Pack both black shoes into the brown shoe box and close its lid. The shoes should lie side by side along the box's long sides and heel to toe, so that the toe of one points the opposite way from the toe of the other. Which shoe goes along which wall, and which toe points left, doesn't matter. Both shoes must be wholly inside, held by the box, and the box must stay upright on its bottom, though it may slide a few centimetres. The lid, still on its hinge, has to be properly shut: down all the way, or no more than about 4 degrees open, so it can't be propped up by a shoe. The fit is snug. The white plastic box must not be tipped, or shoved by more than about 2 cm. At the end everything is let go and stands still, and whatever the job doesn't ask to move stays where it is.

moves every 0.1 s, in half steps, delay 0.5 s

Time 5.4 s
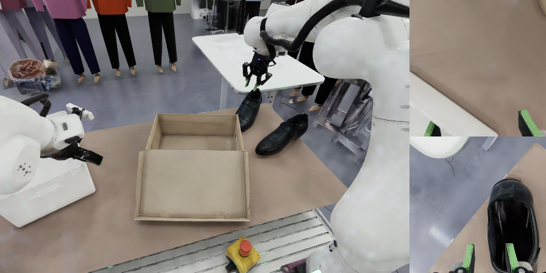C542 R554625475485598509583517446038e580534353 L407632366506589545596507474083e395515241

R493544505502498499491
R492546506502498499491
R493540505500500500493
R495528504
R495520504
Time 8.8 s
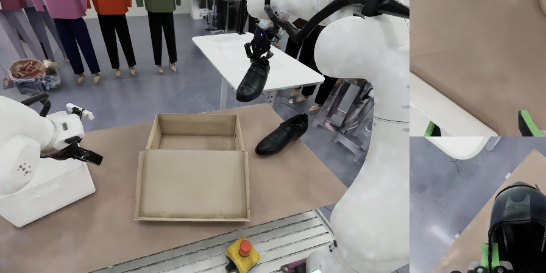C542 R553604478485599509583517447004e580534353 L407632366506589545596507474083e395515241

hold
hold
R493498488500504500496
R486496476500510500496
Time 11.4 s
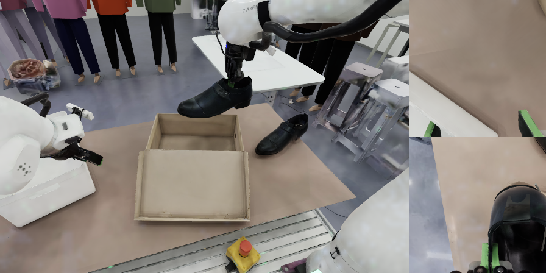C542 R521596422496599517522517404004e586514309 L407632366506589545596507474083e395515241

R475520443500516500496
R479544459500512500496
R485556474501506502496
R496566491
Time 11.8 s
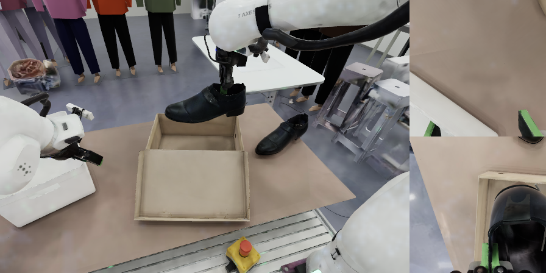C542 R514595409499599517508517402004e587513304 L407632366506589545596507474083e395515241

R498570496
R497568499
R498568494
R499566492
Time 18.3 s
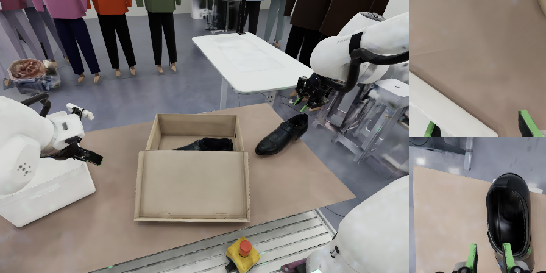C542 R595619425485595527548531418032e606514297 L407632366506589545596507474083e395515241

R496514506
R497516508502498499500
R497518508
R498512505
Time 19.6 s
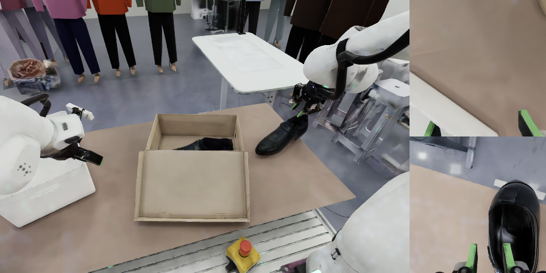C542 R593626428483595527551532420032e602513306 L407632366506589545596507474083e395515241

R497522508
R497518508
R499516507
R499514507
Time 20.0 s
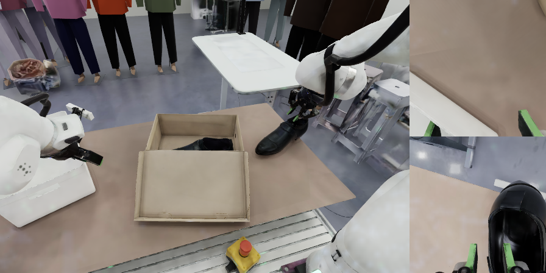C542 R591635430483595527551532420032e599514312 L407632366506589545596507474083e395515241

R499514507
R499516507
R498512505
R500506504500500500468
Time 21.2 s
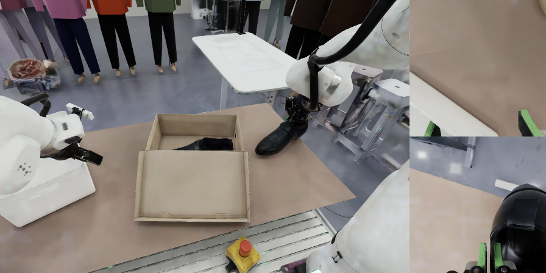C542 R590641432483595527551532420005e593515319 L407632366506589545596507474083e395515241

R503456501
R502414499
R504390498
R507384495
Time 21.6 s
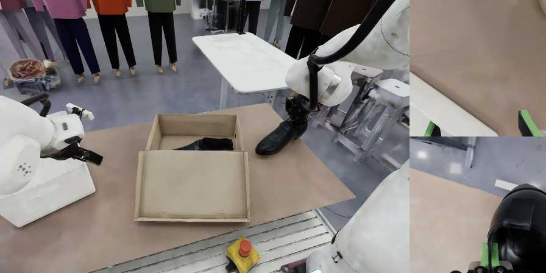C542 R589641433483595527551532420004e594515318 L407632366506589545596507474083e395515241

R506390498
R502392499
R504390498
R503434497
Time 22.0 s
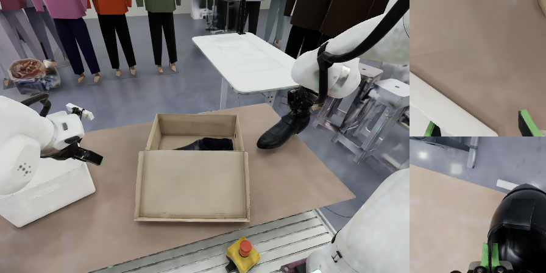C542 R590627433483595527551532421004e599514311 L407632366506589545596507474083e395515241

R503480497
R502508499
hold
R500490500
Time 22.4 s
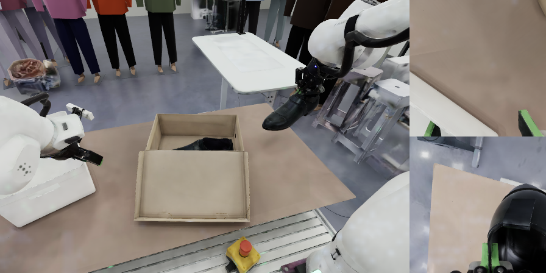C542 R591604433483595527551532421004e605514301 L407632366506589545596507474083e395515241

R501496497
hold
hold
hold
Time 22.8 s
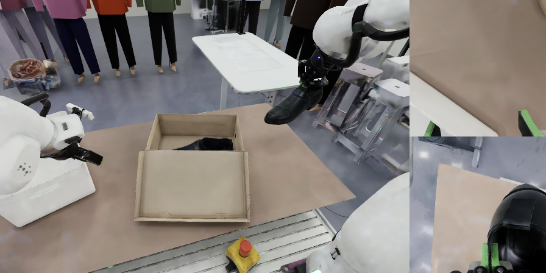C542 R591602433483595527551532420004e605514299 L407632366506589545596507474083e395515241

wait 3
R488498496500492500496
R475498493500482500496
R456496488501472502496
R445496486499464503496
R442496485499462503496
R443496487499462503496
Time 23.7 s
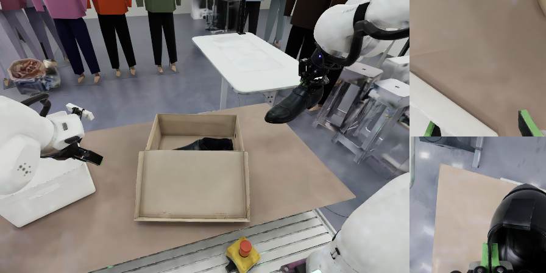C542 R591602433483595527553532422004e606514299 L407632366506589545596507474083e395515241

R445494488499462503496
R445496486498462501496
R443494489498462501496
R442496489499462503496
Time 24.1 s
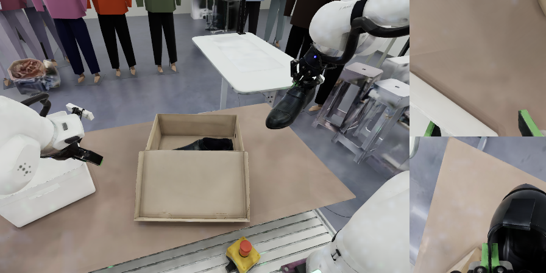C542 R580601430477595522571532437004e607514299 L407632366506589545596507474083e395515241

R443496489499462503496
R446496490498462501496
R445496488498462501496
R442496491498462501496
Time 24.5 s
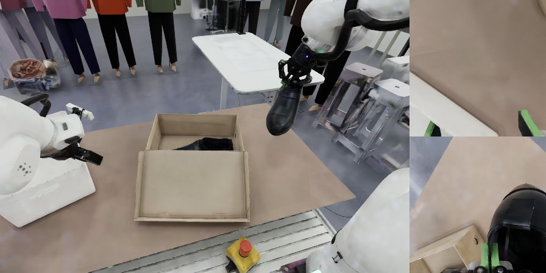C542 R568600426472595514586532460004e606514301 L407632366506589545596507474083e395515241

R443496489499462503496
R443494489498462501496
R445494488498462501496
R443494489498462501496
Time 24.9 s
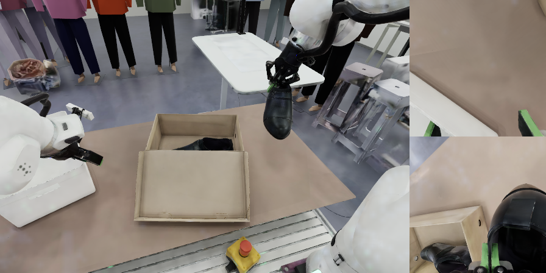C542 R557599423469595505594532487004e604514305 L407632366506589545596507474083e395515241

R443496489499462503496
R443496489498462501496
R443494489498462501496
R443494489500462500496
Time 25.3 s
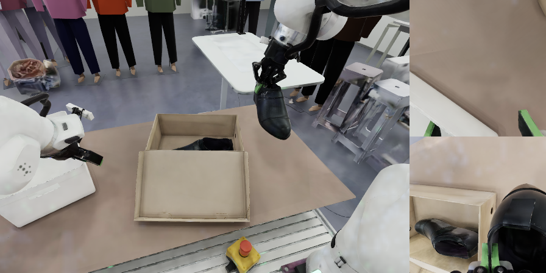C542 R545599420468595495594532514004e599514309 L407632366506589545596507474083e395515241

R443494489500462500496
R445496486498462501496
R443494487498462501496
R443496489498462501496
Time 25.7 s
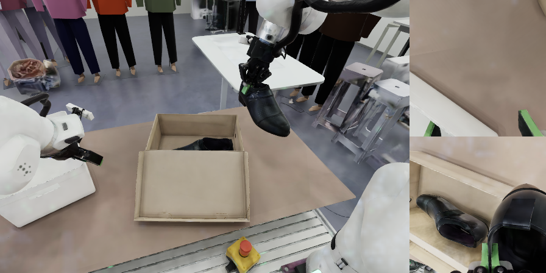C542 R533598417471595486585532541004e592514314 L407632366506589545596507474083e395515241

R443494487498462501496
R443494489498462501496
R443494489500462500496
R443494489499462498496
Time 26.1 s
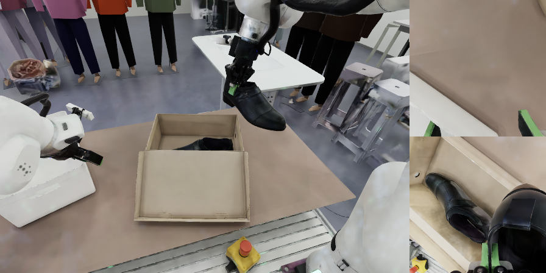C542 R522597413476595479570532564004e584515318 L407632366506589545596507474083e395515241

R443494487497462499496
R442494489497462499496
R436494487498468501496
R433492484500474500496
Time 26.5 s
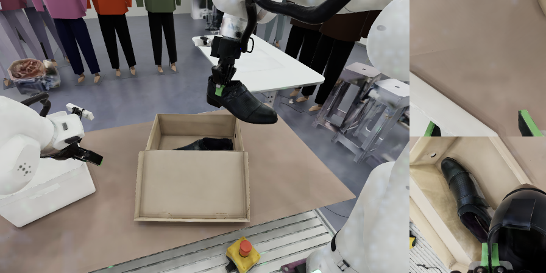C542 R510596410483595473549532581004e575518323 L407632366506589545596507474083e395515241

R433494484500476500496
R433498484498480501496
R434504486497482499496
R441524488498484501496
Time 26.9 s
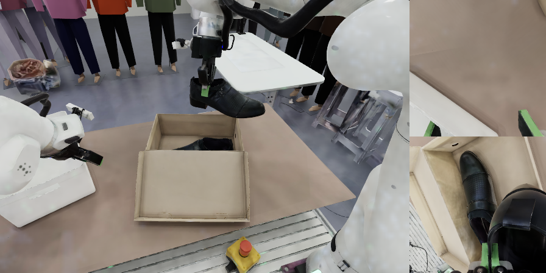C542 R497595407491595469525533591004e565523327 L407632366506589545596507474083e395515241

R448538489500486500496
R469556493500492500496
R481564497
R496570500
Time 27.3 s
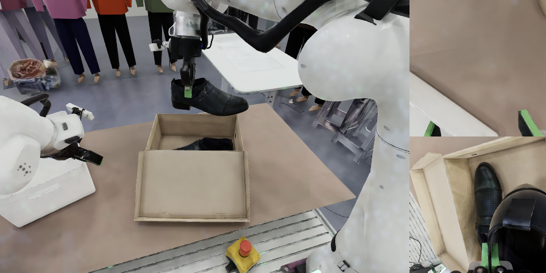C542 R483595404496594467511533594004e557528330 L407632366506589545596507474083e395515241

R498572501
R498570501
R496570500
R496570502
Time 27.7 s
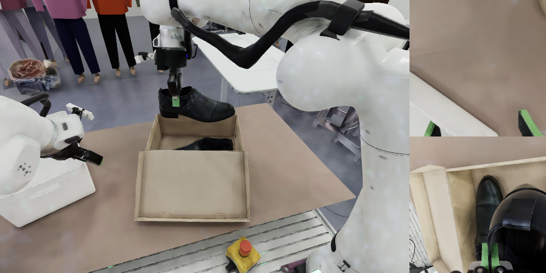C542 R476606402499594467505533594004e552532332 L407632366506589545596507474083e395515241

R496564502
R496540502
R498530501
R498528501
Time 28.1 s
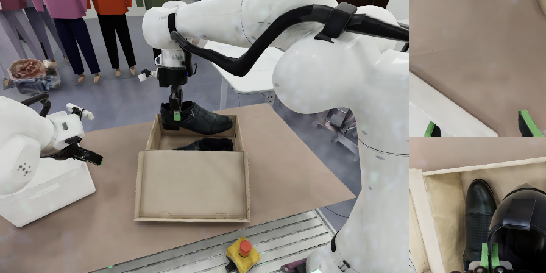C542 R476621402499595467505533594004e550533333 L407632366506589545596507474083e395515241

R498534501
R496530500
R497520499
R498516501
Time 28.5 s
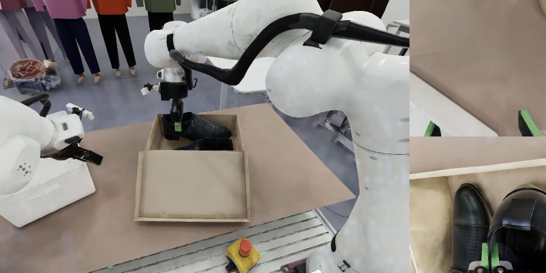C542 R476630402499595468505532594004e548535334 L407632366506589545596507474083e395515241

R498518501
R498518501
R497516499
R498514501
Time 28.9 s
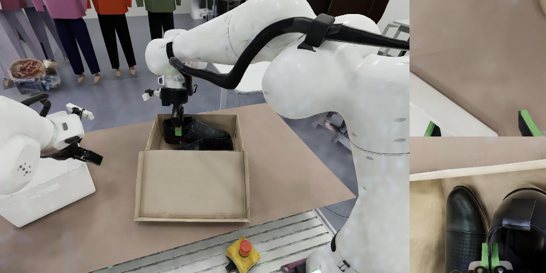C542 R476636402499595467505533594004e547536334 L407632366506589545596507474083e395515241

R498508501
R498504501
hold
hold
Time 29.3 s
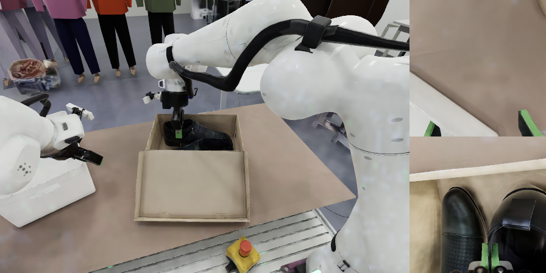C542 R476639403499595467505533594004e547537335 L407632366506589545596507474083e395515241

hold
hold
R500500500500498500518
R500500500500498500518
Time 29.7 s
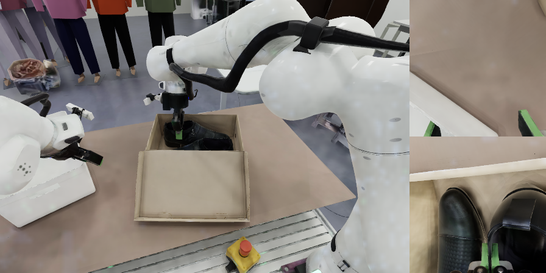C542 R476640403499595467505533594004e547537335 L407632366506589545596507474083e395515241

R500498500500500500517
R502502499500500500508
hold
hold
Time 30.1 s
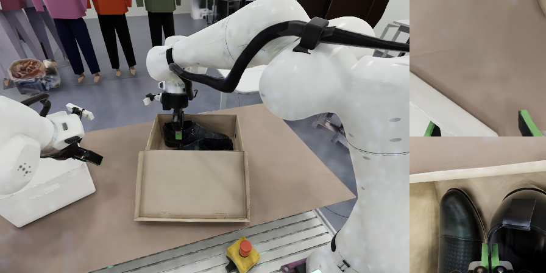C542 R476640403498595467504533594005e547537335 L407632366506589545596507474083e395515241

hold
hold
hold
R500476506
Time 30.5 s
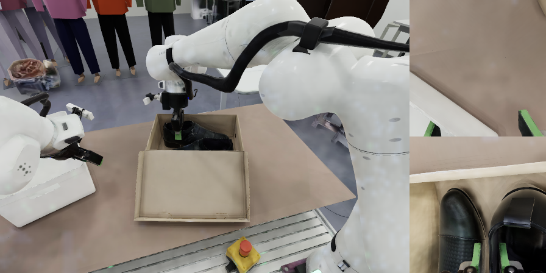C542 R476640403498595467504533594022e547537335 L407632366506589545596507474083e395515241

R500454515
R512414513
R522396506
R533392486497502499500
R541400474497504497500
R549434467495510498505
R550458464494514500505
R556484462492518501509
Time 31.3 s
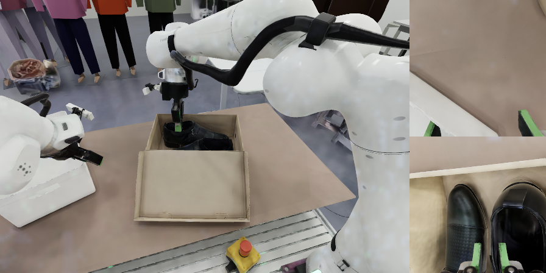C542 R478625405498595468504533594022e551534334 L407632366506589545596507474083e395515241

R555490460490520502505
R556496457490522502513
R556498457491524504509
R552500459491522504507
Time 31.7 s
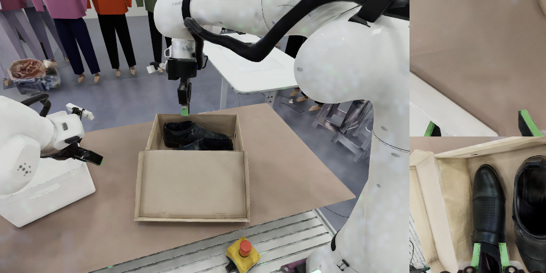C542 R487609399496593464510536593027e560526329 L407632366506589545596507474083e395515241

R554498458489522505508
R555498460489522505508
R555498460492522506507
R555498460492524506509
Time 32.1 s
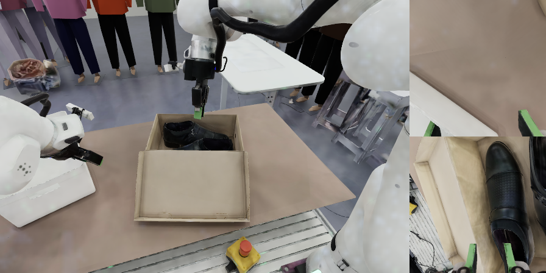C542 R499607390489590459525543587041e572519322 L407632366506589545596507474083e395515241

R552498459492524506509
R553500461492522506507
R553498461492522506508
R554498458492524508508
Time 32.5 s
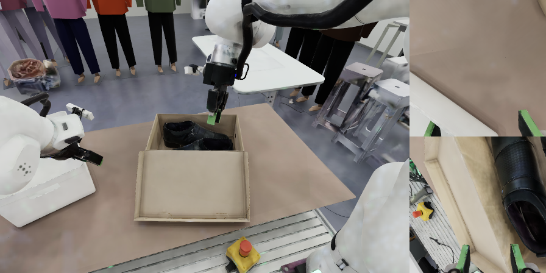C542 R511607381479586454537550578049e585515315 L407632366506589545596507474083e395515241

R555498460492522508508
R554502458492524508506
R550504460490524508506
R545518458490526513510
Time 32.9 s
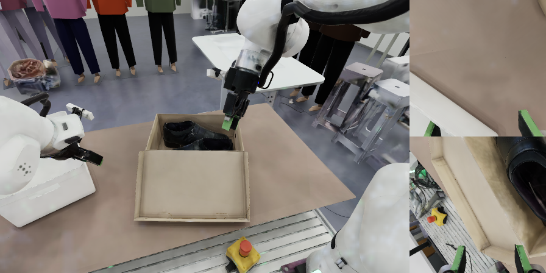C542 R522606373468582453547557567058e599513305 L407632366506589545596507474083e395515241

R541526457489528515505
R525546461489528515507
R512554467488528518500
R495562476490524517500
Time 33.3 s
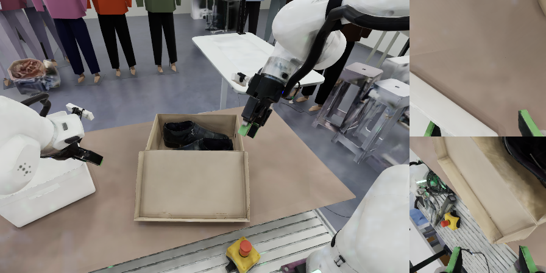C542 R533607364455577455554564554072e612516293 L407632366506589545596507474083e395515241

R486562482491520519500
R480556489493516516500
R484550493495514513500
R486538497496510510500
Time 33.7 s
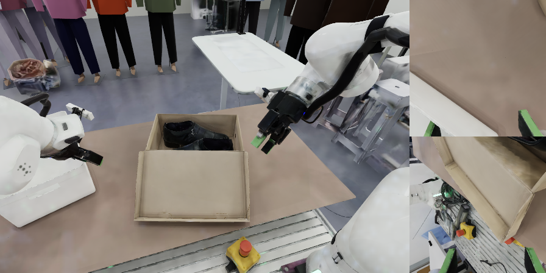C542 R539615356438566459556575536080e620519284 L407632366506589545596507474083e395515241

R490528496496508510500
R491524499497506508500
R493520499498506505500
R496510502
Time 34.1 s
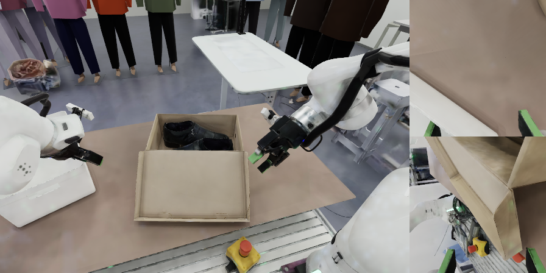C542 R536627352426556464551583525080e621519286 L407632366506589545596507474083e395515241

R496508502501502502500e484494509
R496510502499504503500e479492513
R497516499497504503500
R497514497498504505500
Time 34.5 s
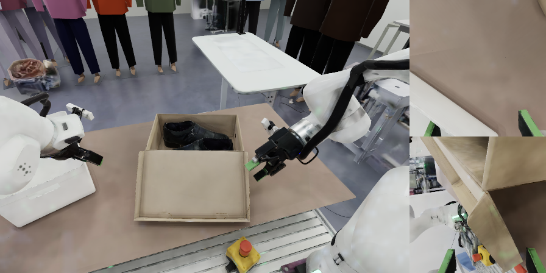C542 R534632351421551467547586520080e619518291 L407632366506589545596507474083e395515241

R496510502
R496506502
R497502503
R500498504
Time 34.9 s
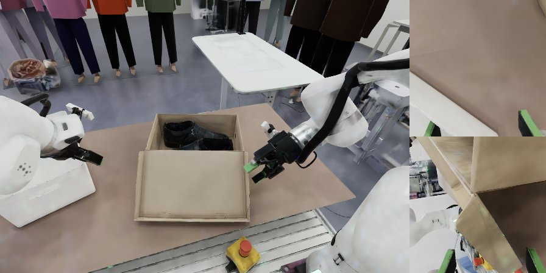C542 R533635350419549468546587518080e617517293 L407632366506589545596507474083e395515241

hold
hold
hold
hold
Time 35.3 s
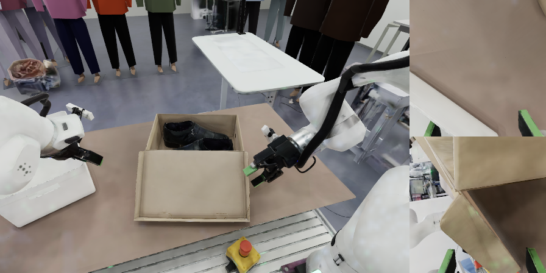C542 R533636350418548469545588517080e615516296 L407632366506589545596507474083e395515241

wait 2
R488506496
R475514491
R454528482
R444534480
R459506480485508495500
R479474485472514490500
R495448493470516491500
R500450489468514490500
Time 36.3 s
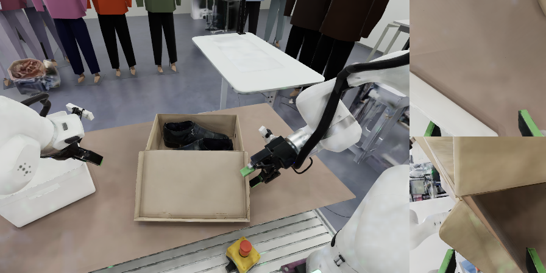C542 R528638349418547469544588517080e614515298 L407632366506589545596507474083e395515241

R501458493467514488494
R499456498469516487494
R500454504469518489492
R500452506469518489500e507510448
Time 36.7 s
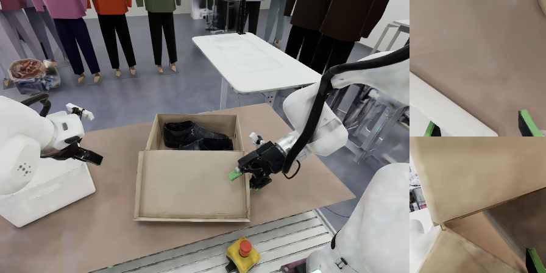C542 R522635346418547468550587498080e613515298 L407632366506589545596507474083e395515241

R505458511469518489500e496506458
R502456516469518489500
R501456519470520491500
R502456521472520490500
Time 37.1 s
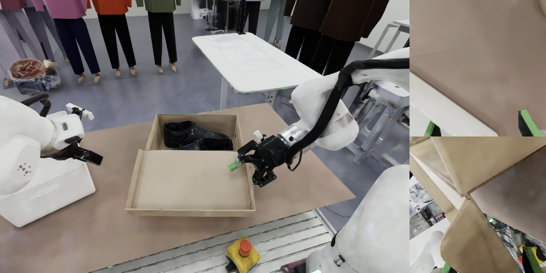C542 R522626346417545467555578470074e619518288 L407632366506589545596507474083e395515241

R503458523472520490500
R504456524470520491500
R503460529470520491500
R505460533472522490500
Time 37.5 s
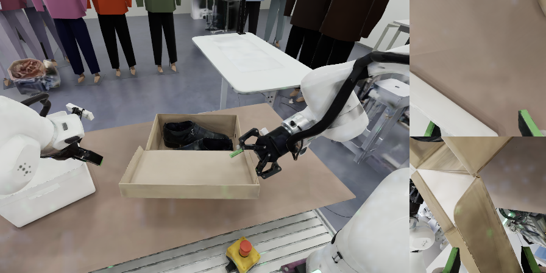C542 R522617349416544469554564445071e619519281 L407632366506589545596507474083e395515241

R504460537471522492500
R504462537471522492500
R505466543471522492500
R505468548471522492500
